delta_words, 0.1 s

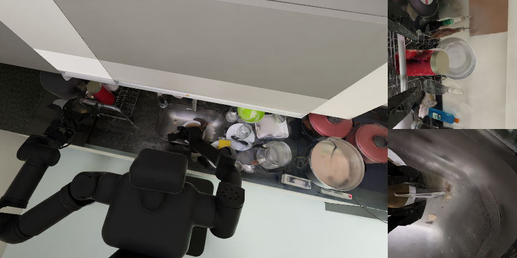R -115 1318 390, -35 88 32, -17 -39 90, 29. L -526 860 435, 26 34 90, 96 0 -28, 95. Camera 1340, 0 95 30, 100 0 0

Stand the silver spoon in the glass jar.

R left 1 tipaway 0 close 29 L left 1 near 5 tipaway 0
